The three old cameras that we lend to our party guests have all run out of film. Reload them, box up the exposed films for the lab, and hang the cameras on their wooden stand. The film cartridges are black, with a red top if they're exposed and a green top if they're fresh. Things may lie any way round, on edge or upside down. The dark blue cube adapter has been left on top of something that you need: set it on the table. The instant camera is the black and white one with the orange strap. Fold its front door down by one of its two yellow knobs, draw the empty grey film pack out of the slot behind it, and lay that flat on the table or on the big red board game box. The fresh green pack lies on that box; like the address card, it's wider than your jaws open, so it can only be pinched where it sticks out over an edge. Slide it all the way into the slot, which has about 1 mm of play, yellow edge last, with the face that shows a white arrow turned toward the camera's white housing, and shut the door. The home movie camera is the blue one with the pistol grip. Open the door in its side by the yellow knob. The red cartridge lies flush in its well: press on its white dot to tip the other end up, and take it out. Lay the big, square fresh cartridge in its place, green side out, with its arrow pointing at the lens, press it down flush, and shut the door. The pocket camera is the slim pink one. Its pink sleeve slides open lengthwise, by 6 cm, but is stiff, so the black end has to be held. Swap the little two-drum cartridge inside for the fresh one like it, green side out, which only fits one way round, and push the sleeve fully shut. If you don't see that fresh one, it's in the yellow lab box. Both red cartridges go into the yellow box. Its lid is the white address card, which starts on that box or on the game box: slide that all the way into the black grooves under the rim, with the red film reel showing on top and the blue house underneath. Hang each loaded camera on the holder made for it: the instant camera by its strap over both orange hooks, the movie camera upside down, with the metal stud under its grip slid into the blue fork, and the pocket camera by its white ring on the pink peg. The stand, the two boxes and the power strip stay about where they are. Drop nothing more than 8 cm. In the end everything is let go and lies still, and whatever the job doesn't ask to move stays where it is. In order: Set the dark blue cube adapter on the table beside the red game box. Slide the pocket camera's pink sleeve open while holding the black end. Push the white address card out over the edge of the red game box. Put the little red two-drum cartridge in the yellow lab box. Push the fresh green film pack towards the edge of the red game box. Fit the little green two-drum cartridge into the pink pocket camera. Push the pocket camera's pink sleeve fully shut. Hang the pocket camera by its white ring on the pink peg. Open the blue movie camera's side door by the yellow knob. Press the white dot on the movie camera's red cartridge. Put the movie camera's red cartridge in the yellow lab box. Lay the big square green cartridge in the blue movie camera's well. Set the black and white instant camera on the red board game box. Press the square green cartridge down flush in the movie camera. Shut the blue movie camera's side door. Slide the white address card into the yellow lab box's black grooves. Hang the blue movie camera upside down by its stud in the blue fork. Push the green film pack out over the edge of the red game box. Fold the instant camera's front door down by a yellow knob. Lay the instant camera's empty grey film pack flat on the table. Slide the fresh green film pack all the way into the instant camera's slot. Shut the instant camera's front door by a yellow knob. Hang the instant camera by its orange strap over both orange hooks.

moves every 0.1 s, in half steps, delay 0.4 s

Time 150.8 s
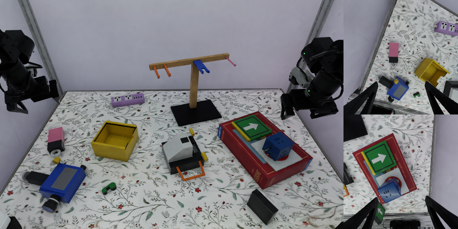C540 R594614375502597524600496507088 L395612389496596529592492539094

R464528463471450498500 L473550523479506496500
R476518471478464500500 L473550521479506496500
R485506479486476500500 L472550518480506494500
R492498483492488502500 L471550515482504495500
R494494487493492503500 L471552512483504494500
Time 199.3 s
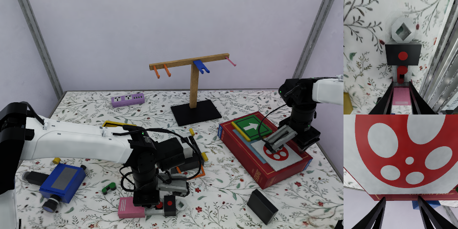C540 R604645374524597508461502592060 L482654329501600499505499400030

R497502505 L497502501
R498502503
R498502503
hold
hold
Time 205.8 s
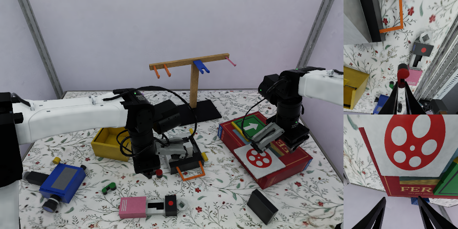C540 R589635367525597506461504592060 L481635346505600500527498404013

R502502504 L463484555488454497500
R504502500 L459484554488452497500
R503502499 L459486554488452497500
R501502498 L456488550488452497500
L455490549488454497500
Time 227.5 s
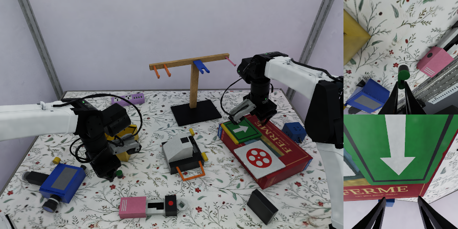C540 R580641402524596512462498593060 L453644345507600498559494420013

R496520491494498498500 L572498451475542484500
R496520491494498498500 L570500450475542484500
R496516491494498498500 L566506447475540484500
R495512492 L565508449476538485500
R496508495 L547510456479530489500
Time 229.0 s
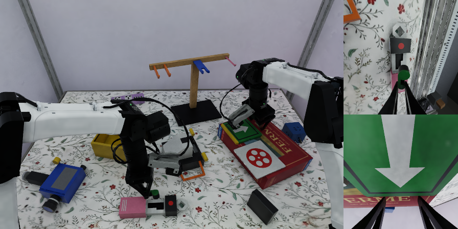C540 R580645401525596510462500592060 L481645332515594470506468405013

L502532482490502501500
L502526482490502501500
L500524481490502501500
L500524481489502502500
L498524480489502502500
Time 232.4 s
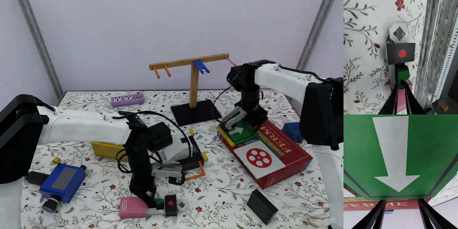C540 R573646400525596512460499592060 L483654330517592466504465407013

R498498492
R499498494
R500498496
hold
hold
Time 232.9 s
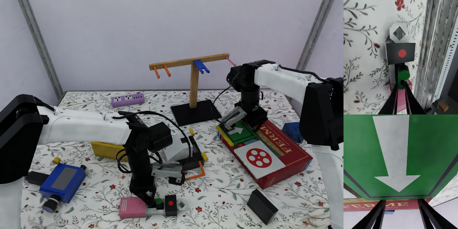C540 R573646399525596511462499593060 L483654330517592466504465407013

hold
hold
hold
hold
hold
R510486504 L500504500
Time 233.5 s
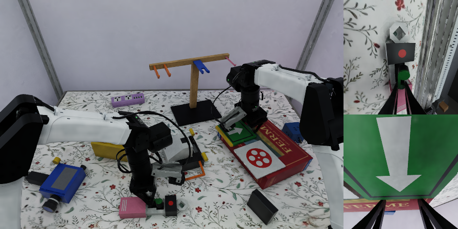C540 R573646398524596510462499593060 L483654330517592466504465407013

R515474507 L502506501
R520456510 L502510501
R521440516 L503510502
R517444525507500500500 L502510501
R520452525508500498500 L502508504
R525464521505502496500 L501504506
R524468522507502497500 L500504507
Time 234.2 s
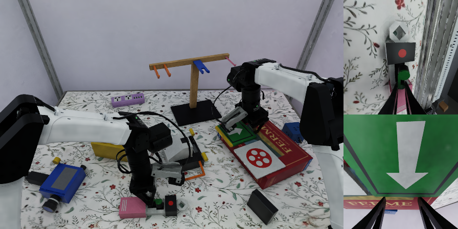C540 R573643396524597507461503592060 L482654330516592466504465407013

R523468527508504498500 L500504507
R522480526507504497500 L500504507
R521486527507504497500 L499504509
R518494528507504497500 L498504511
R516504527505504496500 L497506512506500502500
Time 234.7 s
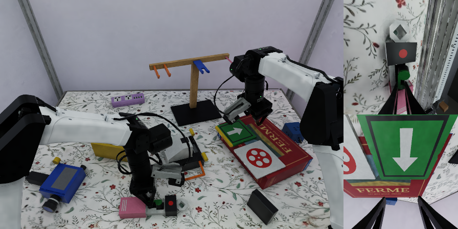C540 R573635397523597508460502591060 L482655330516592465504464407013

R518508528505504496500 L497506512510500504500
R517508530507504497500 L497508512515500507500
R516508531507504497500 L496510514520500510500
R515508529507502497500 L493510515526500512500
R509504523507502497500 L494510513529500514500
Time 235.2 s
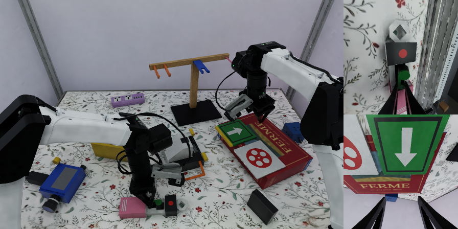C540 R574631396523597508460502592060 L482655330516592465503464407013

R505500515507500497500 L494512513532498513500
R501496510507500497500 L493512515532498513500
R500496507 L493514515532496513500
R500496504 L493514515532496513500
L493516515532496513500
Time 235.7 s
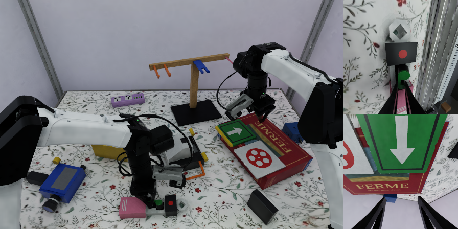C540 R575633399523597508461501592060 L483655329513595471504470405013

L493516515532496513500
L493516515526496512500
L493516515521496508500
L493516515515496507500
L493516515511496505500
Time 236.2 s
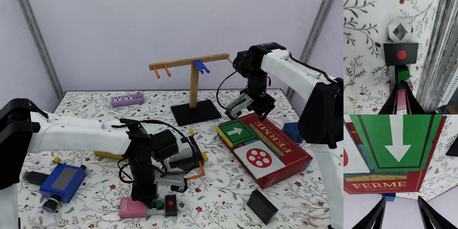C540 R576633400524596511461500592060 L483655329509598485504484401013

L493516515511496505500
L493516515511498505500
L493516515511498505500
L493516515511498505500
L493516515511498505500
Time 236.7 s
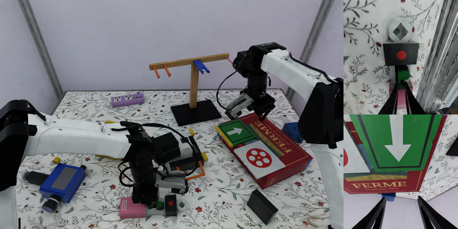C540 R576633400524596511461500592060 L483655329507599488505488401013

L493516515511498505500
L493516515511498505500
L493516515510498506500
L493516515510498506500
L494512513507498504500
L496508514505498503500
L498504515503498502500
L498500515501498503500
L499500513
L500500514
L502500515
L502502515
L502502515
L502500515
L501500513
L500500512
L500500512
L500500512
L499500509
L500500504
hold
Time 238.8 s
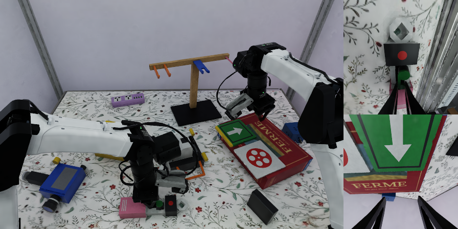C540 R576633400524596511462500592060 L483655329507599487506486401013

L503494499
L503494499
L503494499
L503494499
L503494499
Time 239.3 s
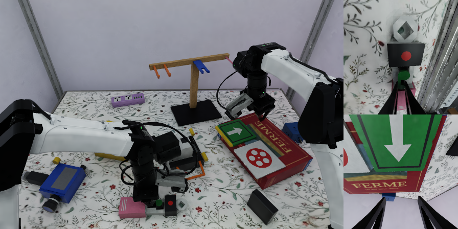C540 R576633400524596510462500592060 L482656330506599488506488401013

L503494499
L503494499
L503494499
L503498499503500499500
L501500498506500502500
L500504500508498503500
L499506497511498505500
L499508494511498505500
L497510493513498506500
L496508495508496505500
L496506495505496503500
L494504494
L494504494
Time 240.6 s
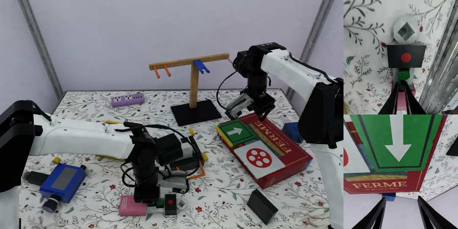C540 R576633400524596510462500592060 L483656331504600494505494400013

L494504494
L495502492
L497500493
L496502495
L496502495
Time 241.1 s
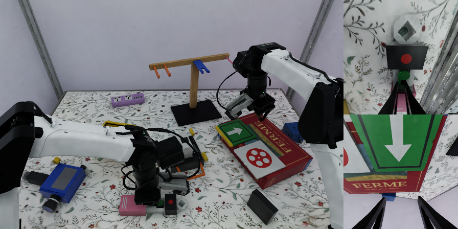C540 R576633400524596510462500592060 L483657331503600497506497400013

L496502495
L496500495
L498502496
L497500498
hold
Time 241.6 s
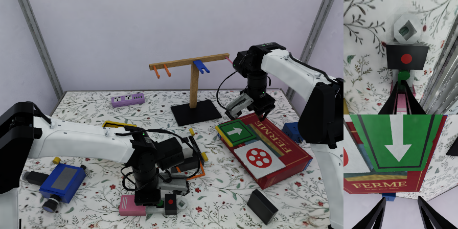C540 R576633400524596510462500592060 L483657331503600498507498400013

hold
L500500500
L499500502499500502516
L500500500499500502516
L500500500499500502512
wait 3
L502476501
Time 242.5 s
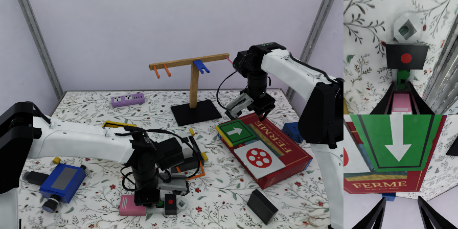C540 R576633400524596511462500592060 L483657331503600498507498400028

L502454501
L496436507497500493500
L491428511494498487500
L471438515489496472500
L459450524485494460500
L447472523484494450500
L448488519486498444500
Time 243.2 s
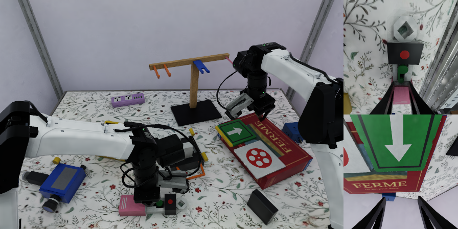C540 R576633400524596511462500592060 L482653331501600497507496400028

L465496514492502438540
L476496511498504432540
L482494510506506431531
L485494509510506428507
L487492506517508428500
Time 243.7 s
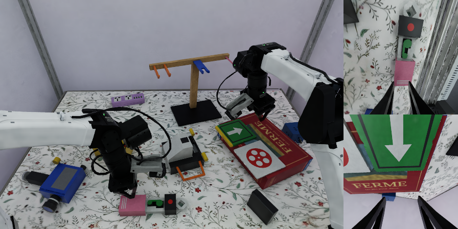C540 R576633400524596511462500592060 L467647333523597487514484402042

L491492504522508428500
L506488506521510445500
L510486506523510448500
L512486507526510452500
L499494502523506456500
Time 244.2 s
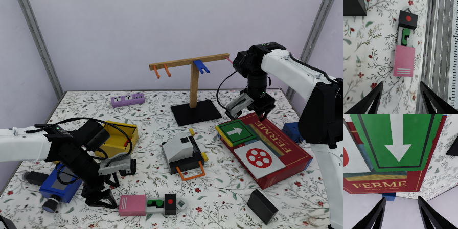C540 R576633400524596511462500592060 L456650331553584489511480403073

L502490504521506463500
L510486506521506466500
L513488506520508468500
L510496499519506470500
L508496498521504471500
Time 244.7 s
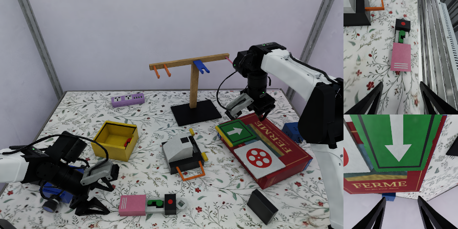C540 R576633400524596511462500592060 L454651329568573494507485401073

L509494501521504471500
L510488506520504472500
L511484512517504477500
L511484512513504482500
L511484509511504486500
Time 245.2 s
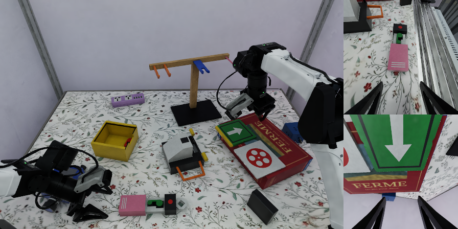C540 R576633400524596511462500592060 L453653327576564498505492400073

L507488507509504489500
L507490504507504488500
L507492504506502490500
L505494503504502493500
L503494502
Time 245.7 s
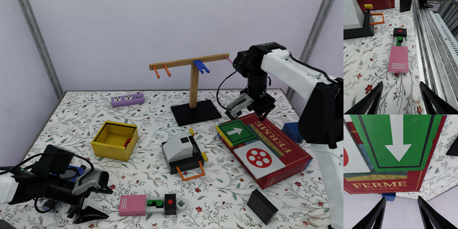C540 R576633400524596511462500592060 L454652328580560501504495400073

L502496504
hold
hold
hold
hold
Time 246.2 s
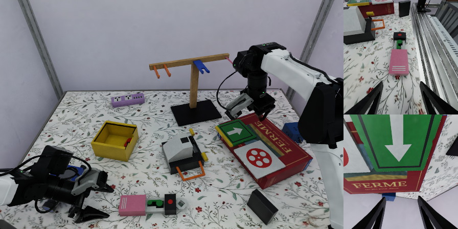C540 R576633400524596511462500592060 L455651328583556501502498400073

L512508503
L526516504
L538522507
L542526508
L527520513502494504500
L526518514505492503500
L524516515505492503500
